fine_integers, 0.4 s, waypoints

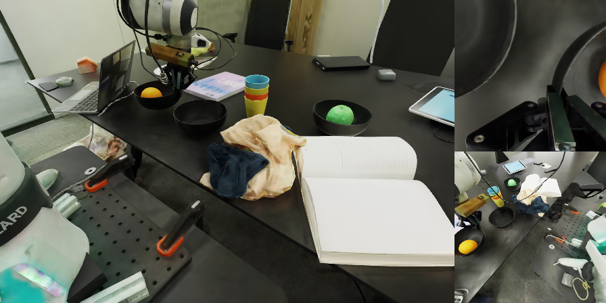R 546 361 74, -7 18 -98, -36 91 19, 6. Camera 47 -307 419, 60 53 -60, 65 -76 -2
54632,36119,7399,5760,-30402,-2937,611

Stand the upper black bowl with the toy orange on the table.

54623,35875,7103,5729,-30421,-2830,0
